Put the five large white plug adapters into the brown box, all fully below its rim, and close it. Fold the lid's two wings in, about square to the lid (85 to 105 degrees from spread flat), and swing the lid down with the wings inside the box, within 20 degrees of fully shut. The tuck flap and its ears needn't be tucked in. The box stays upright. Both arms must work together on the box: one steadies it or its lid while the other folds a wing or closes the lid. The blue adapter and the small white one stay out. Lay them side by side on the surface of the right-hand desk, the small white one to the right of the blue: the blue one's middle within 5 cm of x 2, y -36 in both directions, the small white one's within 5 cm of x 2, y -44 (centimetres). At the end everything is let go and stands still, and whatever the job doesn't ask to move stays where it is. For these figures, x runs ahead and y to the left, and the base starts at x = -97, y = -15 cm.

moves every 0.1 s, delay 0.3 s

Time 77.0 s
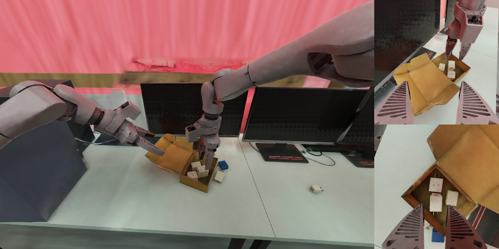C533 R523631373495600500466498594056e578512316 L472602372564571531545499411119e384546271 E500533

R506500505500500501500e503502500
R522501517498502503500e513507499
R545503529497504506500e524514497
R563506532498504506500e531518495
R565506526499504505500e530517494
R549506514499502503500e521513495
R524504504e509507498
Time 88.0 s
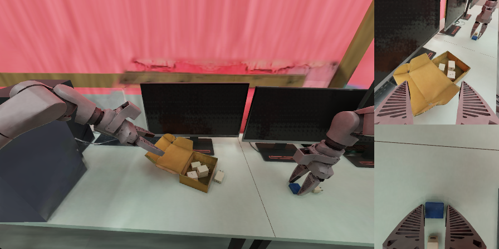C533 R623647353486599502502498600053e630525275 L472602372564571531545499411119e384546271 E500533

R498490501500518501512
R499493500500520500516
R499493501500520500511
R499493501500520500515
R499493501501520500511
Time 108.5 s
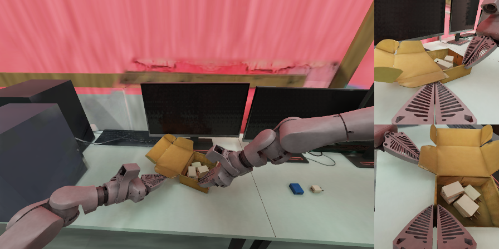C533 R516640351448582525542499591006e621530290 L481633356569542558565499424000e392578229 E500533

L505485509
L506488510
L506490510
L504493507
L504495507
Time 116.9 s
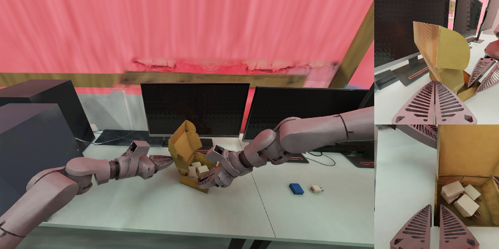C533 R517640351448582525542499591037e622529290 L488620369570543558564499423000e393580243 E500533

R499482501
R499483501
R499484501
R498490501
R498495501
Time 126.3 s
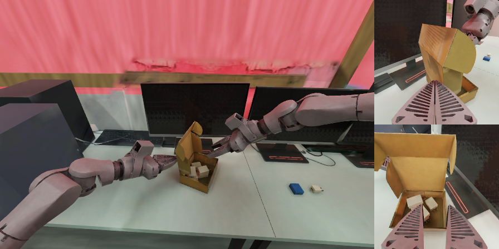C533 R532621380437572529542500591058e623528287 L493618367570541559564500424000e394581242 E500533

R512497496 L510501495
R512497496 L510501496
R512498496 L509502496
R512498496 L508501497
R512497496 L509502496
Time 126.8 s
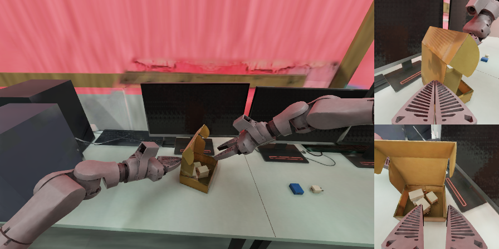C533 R538621377437572529542500591058e627528282 L498618365570541558564499423000e395583242 E500533

R512497496 L509504496
R512497496 L508504497
R512497496 L508504497
R512497496 L509506496
R513498496 L510508496
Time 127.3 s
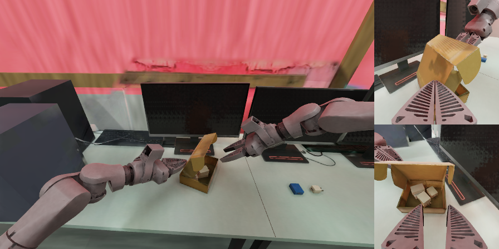C533 R545621374437572529542500591058e629529277 L502619363570541558564499423000e396584242 E500533

R513498496 L511509496
R512497496 L511508496
R512497496e503495491 L509510496
R512497495e503494492 L508512497
R512492500 L507514497
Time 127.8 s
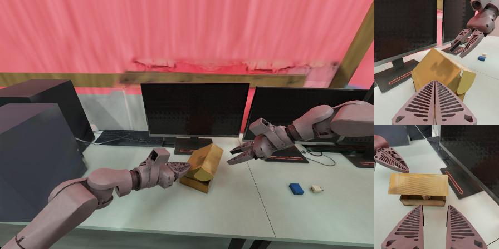C533 R552621371437572529542500591058e631530272 L507622361570542558564499423000e398586242 E500533

R507493502 L504510498
R503497502 L502509499
R500498502 L502511499
R500498501 L502513499
Re499492502 L502512499
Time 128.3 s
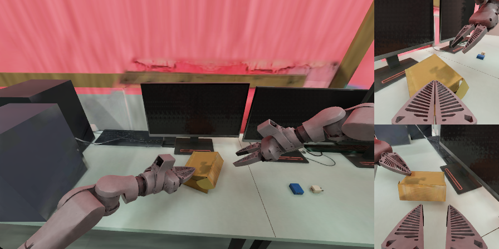C533 R557621369437572529542500591058e632529268 L511627360570541558564499423000e400588242 E500533

Re499490503 L500502499
R498493506 L499493499
R499499502 L499493499
L499494497499499500540
L497493496499499500540
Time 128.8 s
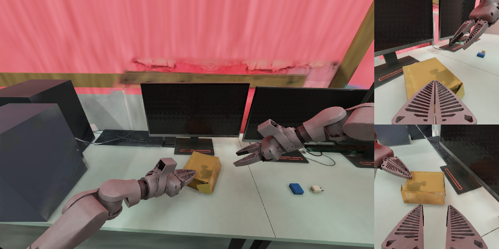C533 R557620369437572529541499591058e632527269 L511629359570541559564500423000e400588241 E500533

R501502498 L497492495500500499536
Re499490503 L497494495500500499516
Re499489504 L499494494500501500507
R499495504 L499494495
L499496495
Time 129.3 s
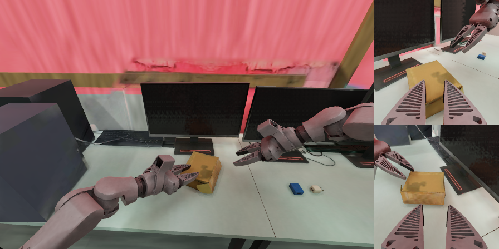C533 R557622368437572529542501591058e632526269 L509625359569541560565500424048e399588240 E500533

R501501499 L499497495
R501501499 L499497495
R501501499 L500497495
L500498495
L500498496
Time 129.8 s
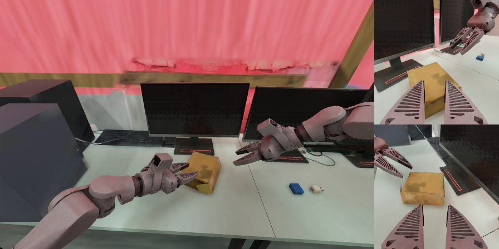C533 R556620369437572529542500591058e632524270 L508622357569541559565500424048e398587239 E500533

L500499496
Re499494502 L500498496
Re499494502 L500499496
R499498502 L500499497
L500499497
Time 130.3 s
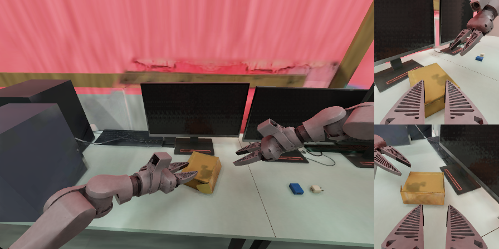C533 R557621368437572529542500591058e632524270 L508620357569541559565500424048e398586238 E500533

L500499496
L501499496
L501499496
L500498497
L500499497
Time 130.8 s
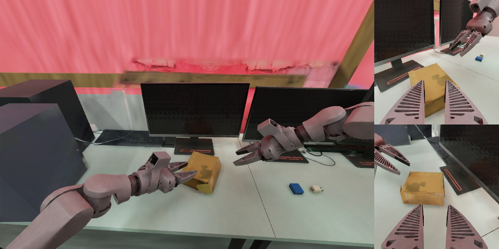C533 R556620369437572530542499591058e632523270 L507619356569541559565500424048e397586238 E500533

L500499496
L500499496
L501500497
L502501497
L502500497
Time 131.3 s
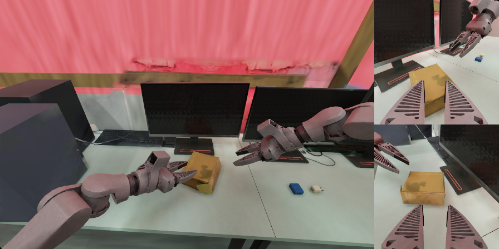C533 R556620369437572529542500591058e631523270 L506618356569541559565500424048e397585237 E500533

L501500498
L501501498
hold
hold
hold
hold
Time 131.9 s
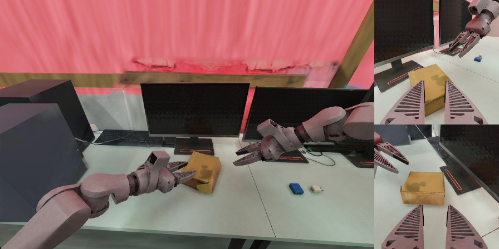C533 R556620369437572529542499591058e631523270 L507618355569541559565500424048e397585237 E500533

hold
hold
hold
hold
hold
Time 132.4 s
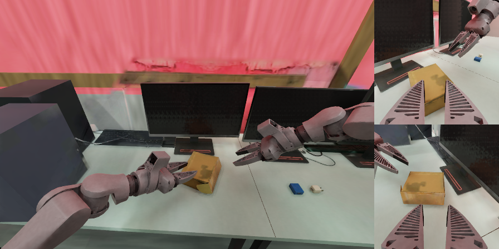C533 R556620369437572529542499591058e631523270 L507618355570541559565500424048e397585237 E500533

hold
hold
hold
hold
hold
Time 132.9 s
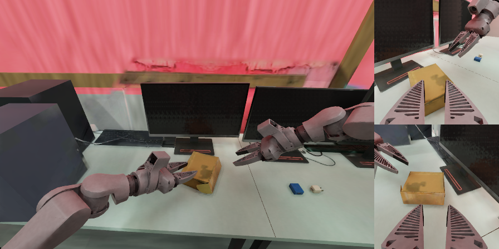C533 R556620369437572529542499591058e631523270 L507618355570541559565500424048e397585237 E500533

done
